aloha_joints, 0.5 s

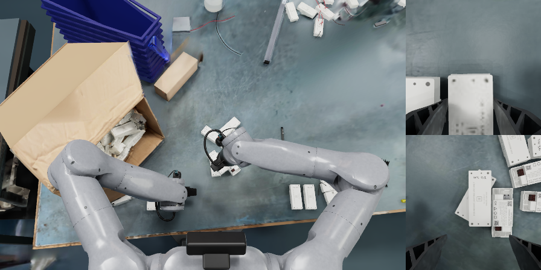R joints -6 -48 -10 -114 141 48 -61, 357 -59 161, 13 10 -99, 59 -81 0, 58. L joints 0 -59 51 -120 -147 -16 49, 268 112 22, 21 0 -98, 0 -100 0, 39. Camera 50 34 1220, 36 -1 -93, 0 -100 1
[-0.003, -1.025, 0.897, -2.100, -2.560, -0.283, 0.852, 0.50, -0.111, -0.836, -0.180, -1.988, 2.466, 0.831, -1.060, 0.74]

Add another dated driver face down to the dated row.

[-0.001, -1.020, 0.899, -2.099, -2.558, -0.279, 0.844, 0.52, -0.106, -0.837, -0.181, -1.984, 2.465, 0.827, -1.059, 0.75]
